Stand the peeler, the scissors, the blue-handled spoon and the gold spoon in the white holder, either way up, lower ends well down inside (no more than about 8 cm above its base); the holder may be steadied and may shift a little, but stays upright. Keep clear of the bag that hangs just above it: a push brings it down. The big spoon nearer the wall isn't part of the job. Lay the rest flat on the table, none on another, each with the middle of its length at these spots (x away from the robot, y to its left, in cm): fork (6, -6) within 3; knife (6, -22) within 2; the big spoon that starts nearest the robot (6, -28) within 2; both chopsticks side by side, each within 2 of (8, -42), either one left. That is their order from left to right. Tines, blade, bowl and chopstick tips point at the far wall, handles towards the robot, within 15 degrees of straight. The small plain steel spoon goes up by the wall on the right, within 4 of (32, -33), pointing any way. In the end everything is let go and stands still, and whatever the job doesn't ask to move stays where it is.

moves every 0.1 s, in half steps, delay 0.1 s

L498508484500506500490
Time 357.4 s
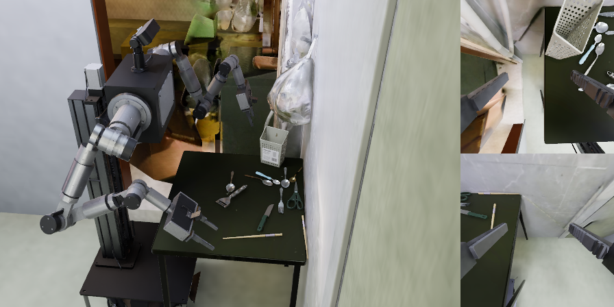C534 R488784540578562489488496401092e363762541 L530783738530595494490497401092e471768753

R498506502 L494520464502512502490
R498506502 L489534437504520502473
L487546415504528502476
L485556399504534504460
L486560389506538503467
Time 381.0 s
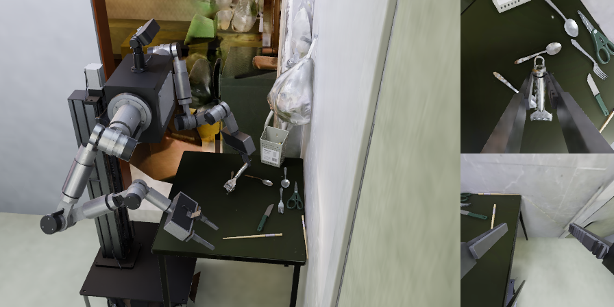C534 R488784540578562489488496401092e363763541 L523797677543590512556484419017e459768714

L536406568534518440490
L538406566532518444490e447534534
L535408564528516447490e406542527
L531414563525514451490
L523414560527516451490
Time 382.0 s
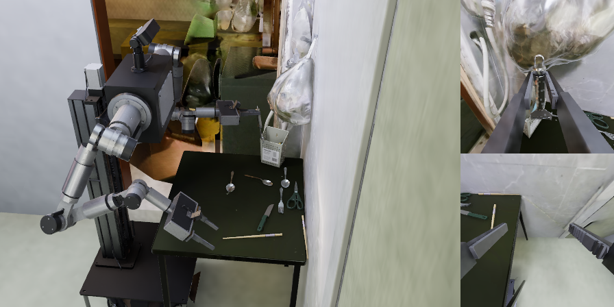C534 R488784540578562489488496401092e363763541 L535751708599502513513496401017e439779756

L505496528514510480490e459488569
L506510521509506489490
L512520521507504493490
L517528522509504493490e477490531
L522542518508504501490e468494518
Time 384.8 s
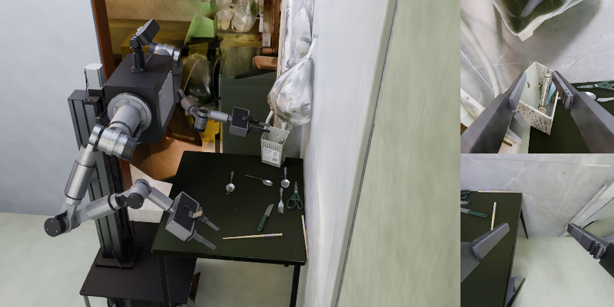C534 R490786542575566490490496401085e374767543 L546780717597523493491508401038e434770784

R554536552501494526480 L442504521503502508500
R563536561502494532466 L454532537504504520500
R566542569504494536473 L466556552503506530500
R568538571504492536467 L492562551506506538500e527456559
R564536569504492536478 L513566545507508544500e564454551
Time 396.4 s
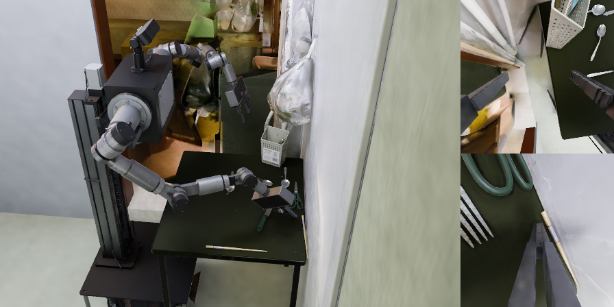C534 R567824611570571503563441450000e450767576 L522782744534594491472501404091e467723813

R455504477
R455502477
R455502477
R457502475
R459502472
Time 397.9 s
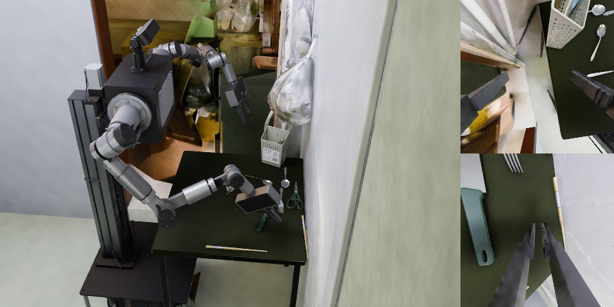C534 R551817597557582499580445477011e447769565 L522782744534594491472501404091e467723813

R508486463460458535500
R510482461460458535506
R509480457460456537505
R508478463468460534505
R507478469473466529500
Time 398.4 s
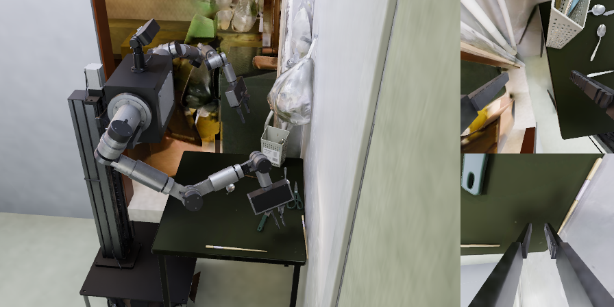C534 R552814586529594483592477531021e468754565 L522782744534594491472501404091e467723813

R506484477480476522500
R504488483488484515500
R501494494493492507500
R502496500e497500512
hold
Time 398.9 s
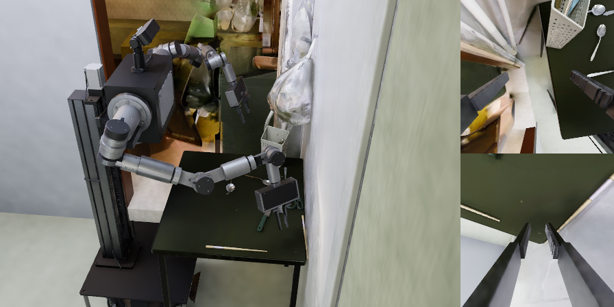C534 R553811582521595475589492545022e476744568 L522782744534594491472501404091e467723813

hold
hold
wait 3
R506504513507506493500
R513508527513510487500
R523512546521518475500
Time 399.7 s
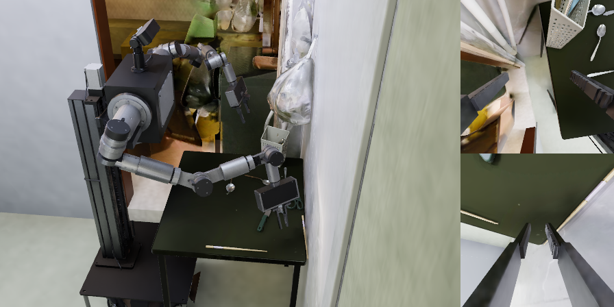C534 R554812586524595479590486541022e473748570 L522782744534594491472501404091e467723813

R531514561528526467500
R536516572536530462507
R543512580542534457507
R541508580545534457500e436554525
R541504578546532459500e435548529
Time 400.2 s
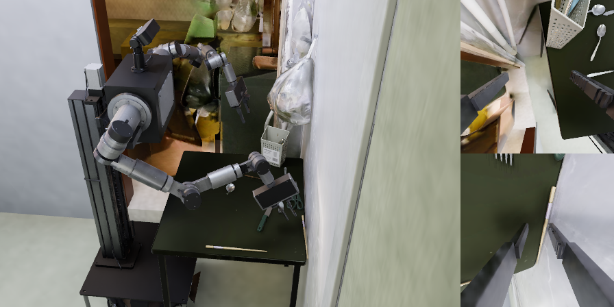C534 R566814605556583500583444500029e462759572 L522782744534594491472501404091e467723813

R534502569542528465500
R529500559539524468500
R521502542528518477500
R513504529519510486500
R509502513509504493500
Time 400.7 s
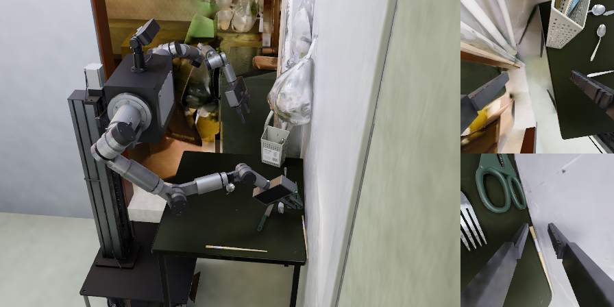C534 R573814619577563510562431464029e451766577 L522782744534594491472501404091e467723813

hold
hold
hold
hold
R510514501498500500471
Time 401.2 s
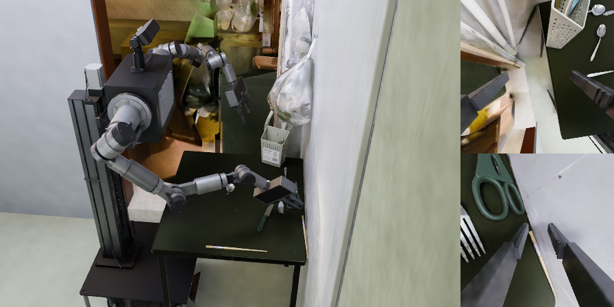C534 R573815619577563511562431463029e451765578 L522782744534594491472501404091e467723813

R520530502498500500471
R524534501498500498482
R524534499498500498495
R516528500
R510522501
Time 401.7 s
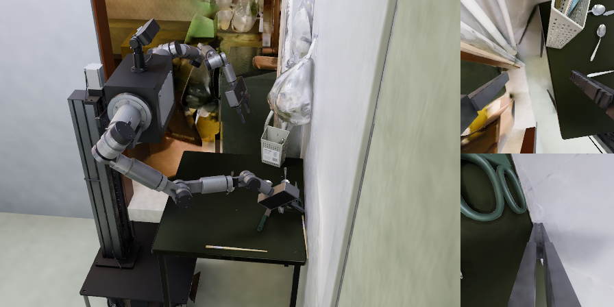C534 R579824619577563509562430464000e455762579 L522782744534594491472501404091e467723813

R503510492
R498502480
R493500477
R489502475
R483502476
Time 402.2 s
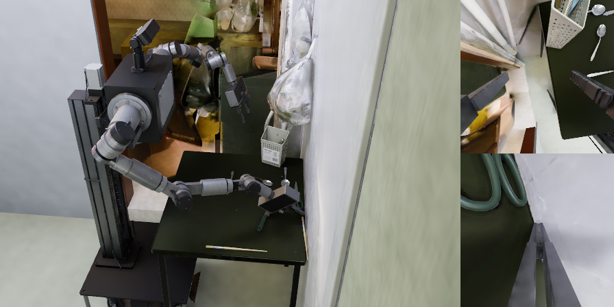C534 R578824616578562510561429464000e454764577 L522782744534594491472501404091e467723813

R477502476
R473502477
R472502481
R485504490
R496502496
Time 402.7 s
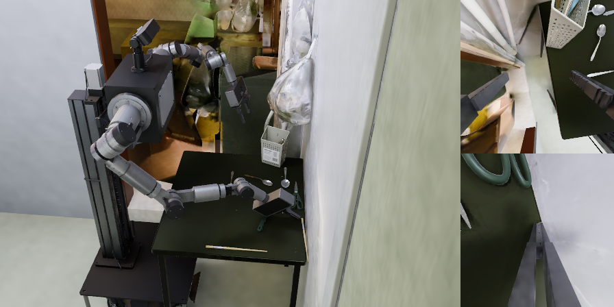C534 R572825611577563510561430464000e449768573 L522782744534594491472501404091e467723813

hold
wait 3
R504494498492496503500
R509486495482490504500
R520482498478488502500
R526488501478488504500
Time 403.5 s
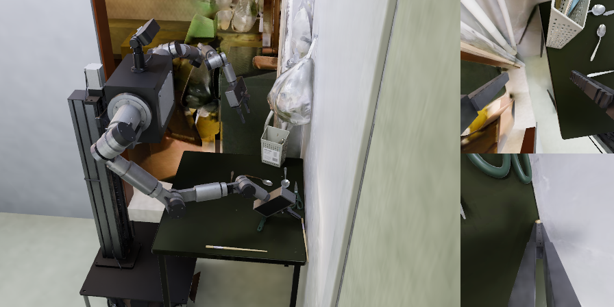C534 R574823609575565507565428476000e452766573 L522782744534594491472501404091e467723813

R526496501480488504500
R522502502482490504500
R514504500490494503500
R510502503
R506506501
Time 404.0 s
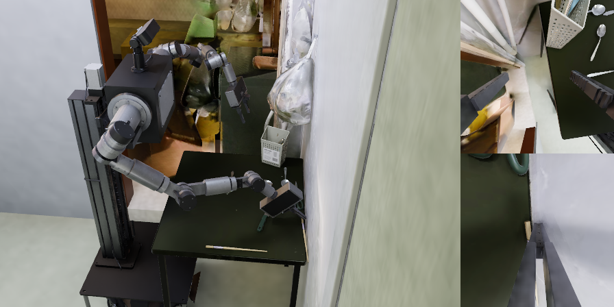C534 R579823609573569504569428490000e459761575 L522782744534594491472501404091e467723813

R502506502
R500500500500500500500
R500500500500500500500
R499508492
R498518480494500505500
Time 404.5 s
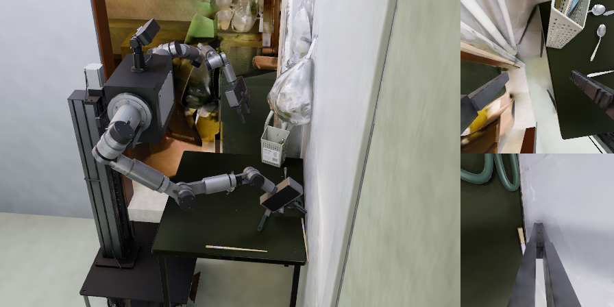C534 R579815614575566507566426488000e458761575 L522782744534594491472501404091e467723813

R499524472493502507500
R494542460491502509500
R496544448491504507500
R494554444489504511500
R490570431485504514500
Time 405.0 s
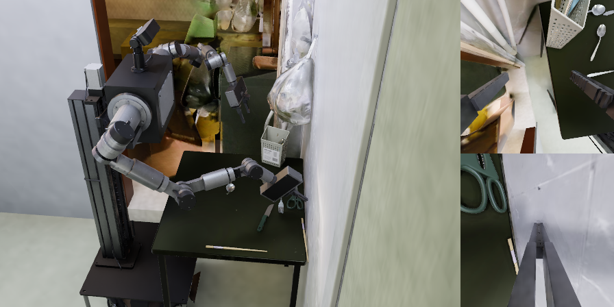C534 R580804620578562511563423485000e458761576 L522782744534594491472501404091e467723813

R491586417482506518500
R491604402478506521500
R483620387478510523500
R488630375477512525500
R492542447491506511500e504500485
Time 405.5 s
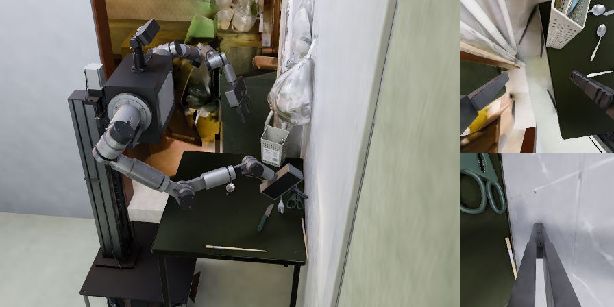C534 R578814608572569503569428490000e459761576 L522782744534594491472501404091e467723813

R505488508
hold
hold
hold
R482498502502502500514
R464498504502504500507
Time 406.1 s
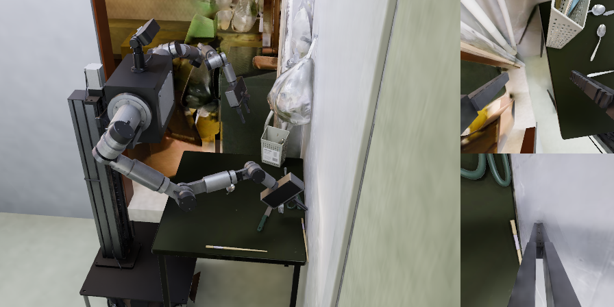C534 R577811611573568505568428488006e457762574 L522782744534594491472501404091e467723813

R462506498512518501528
R463508492524534501526
R468512483532548500540
R474514483540556498540
R482514480542558497540
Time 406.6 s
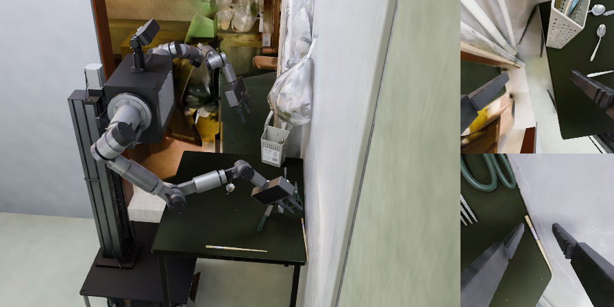C534 R568814607573568495556436448055e449766579 L522782744534594491472501404091e467723813

R489512477542560497529
R500512478542560493516
R504514477543560491500
R506514477543560491500
R506514477541560491500
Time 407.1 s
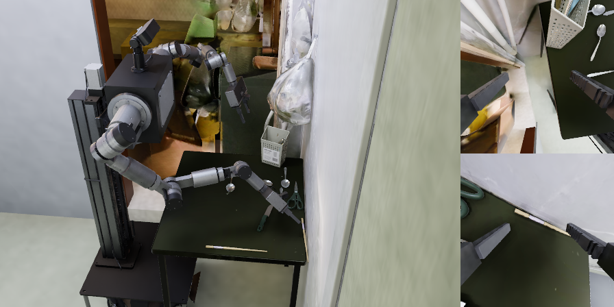C534 R567818600570569482507468406084e447764588 L522782744534594491472501404091e467723813

R504516479535554492500
R502518482531548492500
R503516488523534493500
R501516490514522496500
R499508494506512499500
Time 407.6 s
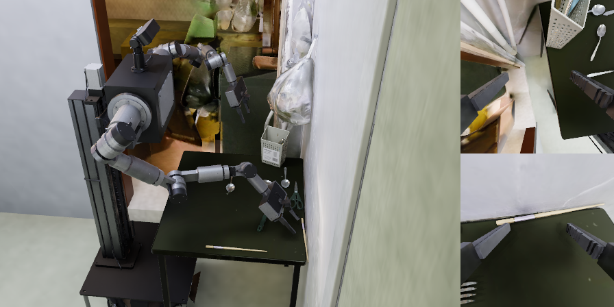C534 R568823595565571473467495406084e451760591 L522782744534594491472501404091e467723813

hold
hold
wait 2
R506502515504496498500
R512502533505494493500
R514504537505496493500
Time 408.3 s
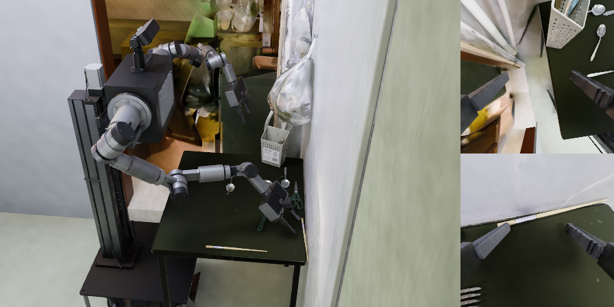C534 R569823599567570476467498405084e453759591 L522782744534594491472501404091e467723813

R514504537504496496500
R518504518
R521508504
R516506496
R509504493
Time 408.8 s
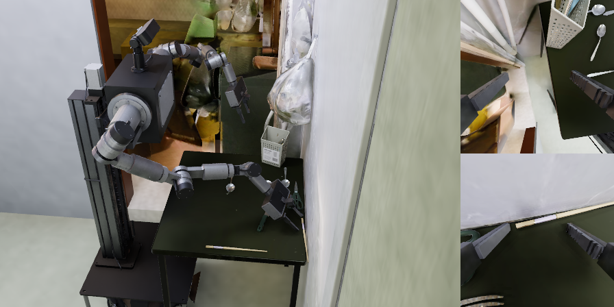C534 R573825604569569478470501405084e456756592 L522782744534594491472501404091e467723813

R505502489
R500500482
R499500488
hold
hold
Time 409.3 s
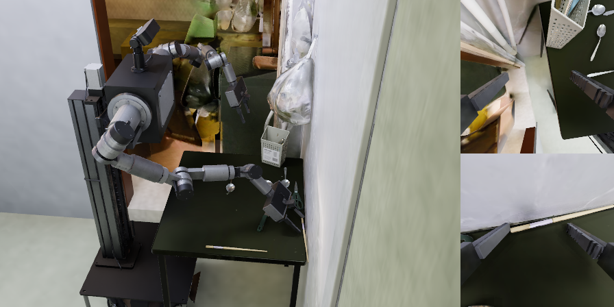C534 R574825601569569478470500405084e456757591 L522782744534594491472501404091e467723813

hold
R497500492
R492500487
R488502481
R484502482
R480502480
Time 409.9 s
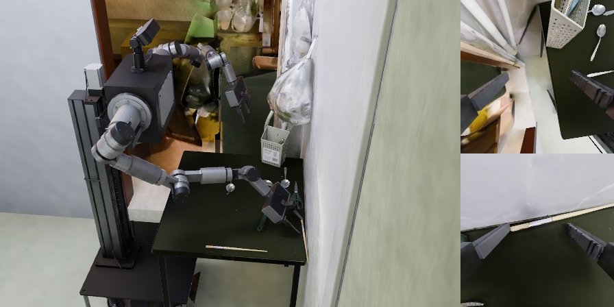C534 R572825598569569478470501405084e453760590 L522782744534594491472501404091e467723813

R478502480
R487502489
R498502498
hold
hold
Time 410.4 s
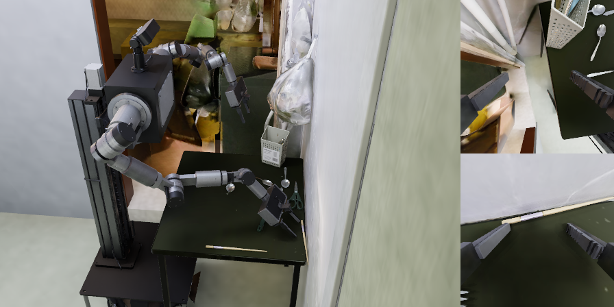C534 R569825596569569478470500405084e448763589 L522782744534594491472501404091e467723813

hold
R504486498495492494500
R508472499489484489500
R518480498486482485500
R528488497484480482500
R526494497486486485500
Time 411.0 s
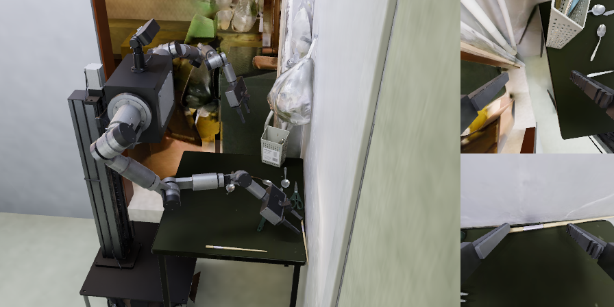C534 R573820595579558482482494402084e446766586 L522782744534594491472501404091e467723813

R520500498491490491500
R512502499495494494500
R506506497
R502508498
R502506500
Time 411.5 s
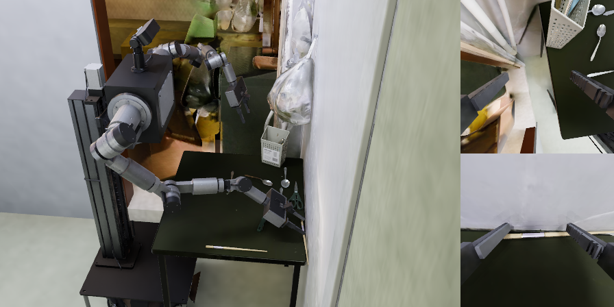C534 R576821595582554483486490401084e446767584 L522782744534594491472501404091e467723813

R500506500
R500504500
hold
hold
hold
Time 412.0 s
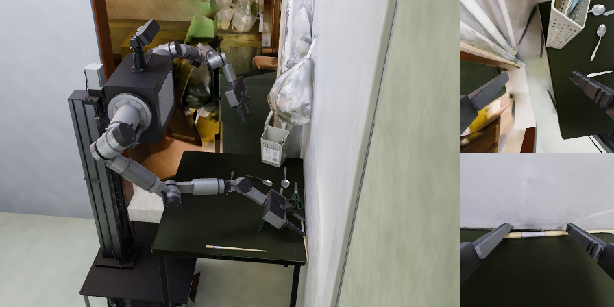C534 R576822595582554483486490401084e446766584 L522782744534594491472501404091e467723813

hold
R502502500
R502504500
R500504500
R500506500
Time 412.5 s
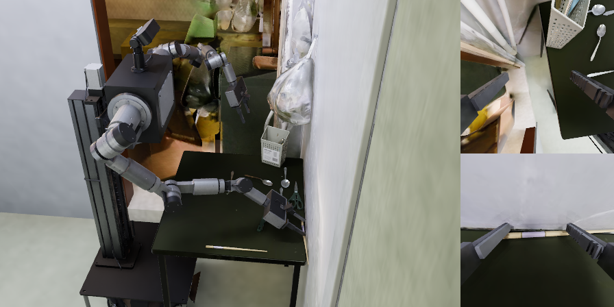C534 R576823595582554483486490401084e446766584 L522782744534594491472501404091e467723813

R496504498
R492502497
R486502498
R481502496
R473502493
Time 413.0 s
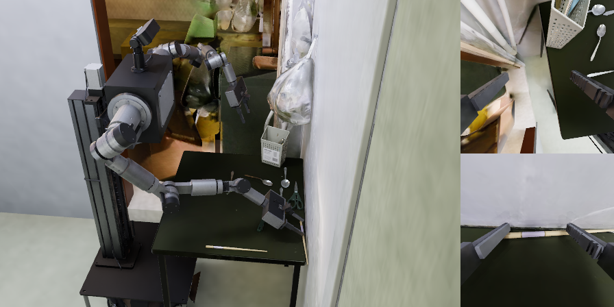C534 R574822594583553483486490401084e444768584 L522782744534594491472501404091e467723813

R469502489
R481504492
R496504496
hold
hold
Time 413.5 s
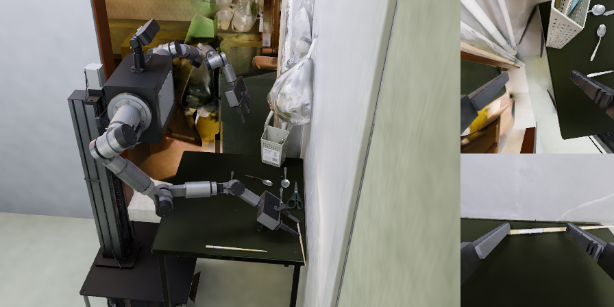C534 R570822593583554483486490401084e439770583 L522782744534594491472501404091e467723813

hold
hold
R502492498501500512500
R504484498502500522500
R511488493506504532500
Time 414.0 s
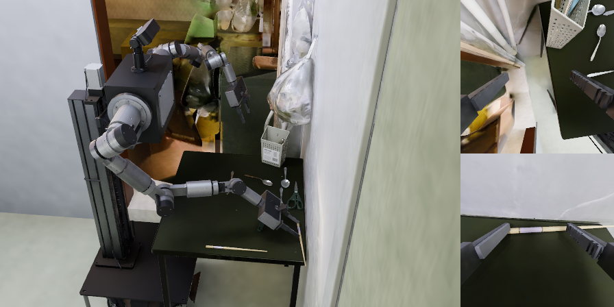C534 R570822592577561483487488401084e445767583 L522782744534594491472501404091e467723813

R517490488506506540500
R515496488507508542500
R513506489507508542500
R509506493505504524500
R506504497
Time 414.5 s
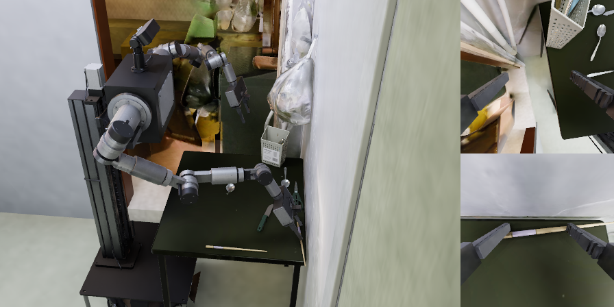C534 R573822589552584484486489402084e463754583 L522782744534594491472501404091e467723813

R490508499
R480502498
R467502496
R461502492
R457504491
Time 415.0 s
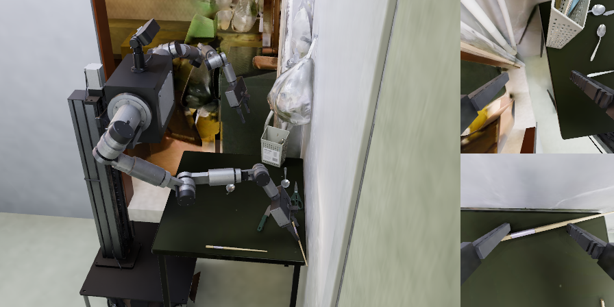C534 R566824588551584484486490402084e458758583 L522782744534594491472501404091e467723813

R455502489
R454502487
R456502485
R458502483
R460502480
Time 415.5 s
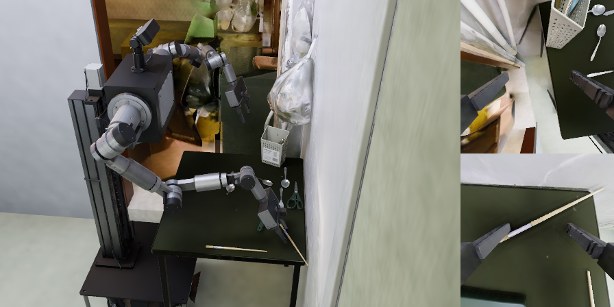C534 R555824584551584484486490402084e447766583 L522782744534594491472501404091e467723813

R466502484
R472502487
R489484495500500500491
R504468502500500500491
R512468501506516501486
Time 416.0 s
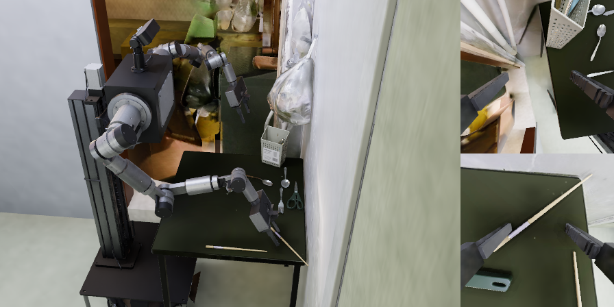C534 R549821581551585483486489402077e443768583 L522782744534594491472501404091e467723813

R512472501510530503489
R510476501515546504482
R508480499521558506485
R508478501521562508479
R508478503521566508484
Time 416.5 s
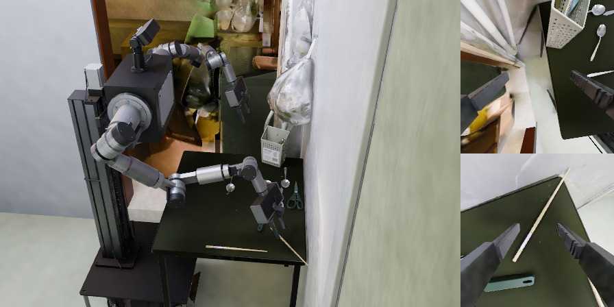C534 R551816580536590477442502419047e455758588 L522782744534594491472501404091e467723813

R509478505517560506482
R509480505515552504487
R506484503510536503489
R504488504506524503493
R502494502502512502500
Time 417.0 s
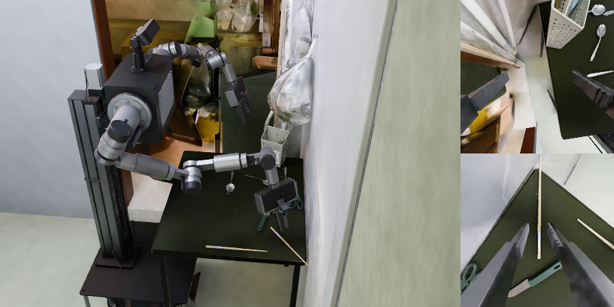C534 R553812582521595477413507451025e467747588 L522782744534594491472501404091e467723813

hold
hold
hold
R504518496500498500500
R503538492500496500500
R505554487500494498500
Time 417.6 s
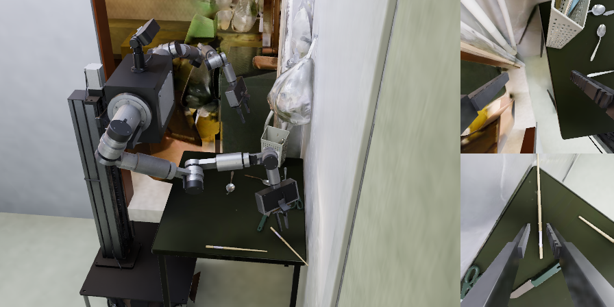C534 R553815581521595477413507451025e468746587 L522782744534594491472501404091e467723813

R505564487500494498500
R501548494
R502530500
R502514500
hold
